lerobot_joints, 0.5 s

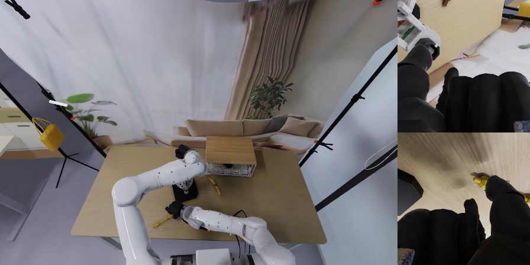R joints -53 -81 7 -80 -50 16 15, 355 195 35, -23 43 -87, -87 -50 -1, 29, tips -1 -126 207, 10 -159 200, -20 -127 106, -7 -125 94, 13 -116 90. L joints -15 -67 12 -93 41 42 -79, 553 122 367, 1 24 -97, 95 30 9, 35, tips -21 131 208, -2 172 203, -19 130 105, -5 128 94, 12 123 87. Camera -52 61 1270, 67 -4 -74, -5 -100 1
{"right_j1.pos": -53.3, "right_j2.pos": -80.7, "right_j3.pos": 6.9, "right_j4.pos": -80.3, "right_j5.pos": -50.3, "right_j6.pos": 16.1, "right_j7.pos": 14.9, "right_grip.pos": 29, "right_thumb_x.pos": -0.8, "right_thumb_y.pos": -126.3, "right_thumb_z.pos": 207.5, "right_index_x.pos": 10.0, "right_index_y.pos": -158.8, "right_index_z.pos": 199.8, "right_middle_x.pos": -20.2, "right_middle_y.pos": -127.4, "right_middle_z.pos": 106.3, "right_ring_x.pos": -6.6, "right_ring_y.pos": -125.1, "right_ring_z.pos": 94.3, "right_little_x.pos": 13.5, "right_little_y.pos": -116.0, "right_little_z.pos": 89.7, "left_j1.pos": -14.6, "left_j2.pos": -66.6, "left_j3.pos": 11.7, "left_j4.pos": -92.5, "left_j5.pos": 40.7, "left_j6.pos": 41.6, "left_j7.pos": -78.7, "left_grip.pos": 38, "left_thumb_x.pos": -20.6, "left_thumb_y.pos": 130.8, "left_thumb_z.pos": 207.7, "left_index_x.pos": -1.9, "left_index_y.pos": 171.9, "left_index_z.pos": 203.3, "left_middle_x.pos": -19.2, "left_middle_y.pos": 129.8, "left_middle_z.pos": 105.3, "left_ring_x.pos": -4.6, "left_ring_y.pos": 128.4, "left_ring_z.pos": 93.9, "left_little_x.pos": 12.0, "left_little_y.pos": 122.6, "left_little_z.pos": 87.5}

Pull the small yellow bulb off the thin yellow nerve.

{"right_j1.pos": -55.0, "right_j2.pos": -83.7, "right_j3.pos": 6.0, "right_j4.pos": -74.5, "right_j5.pos": -51.0, "right_j6.pos": 15.5, "right_j7.pos": 11.8, "right_grip.pos": 25, "right_thumb_x.pos": -0.4, "right_thumb_y.pos": -126.7, "right_thumb_z.pos": 207.3, "right_index_x.pos": 10.1, "right_index_y.pos": -158.3, "right_index_z.pos": 199.5, "right_middle_x.pos": -20.2, "right_middle_y.pos": -127.4, "right_middle_z.pos": 106.3, "right_ring_x.pos": -6.6, "right_ring_y.pos": -125.1, "right_ring_z.pos": 94.3, "right_little_x.pos": 13.5, "right_little_y.pos": -116.0, "right_little_z.pos": 89.7, "left_j1.pos": -14.6, "left_j2.pos": -66.6, "left_j3.pos": 11.7, "left_j4.pos": -92.5, "left_j5.pos": 40.7, "left_j6.pos": 41.6, "left_j7.pos": -78.7, "left_grip.pos": 41, "left_thumb_x.pos": -20.2, "left_thumb_y.pos": 130.9, "left_thumb_z.pos": 207.7, "left_index_x.pos": -1.8, "left_index_y.pos": 171.5, "left_index_z.pos": 203.2, "left_middle_x.pos": -19.2, "left_middle_y.pos": 129.8, "left_middle_z.pos": 105.3, "left_ring_x.pos": -4.6, "left_ring_y.pos": 128.4, "left_ring_z.pos": 93.9, "left_little_x.pos": 12.0, "left_little_y.pos": 122.6, "left_little_z.pos": 87.5}
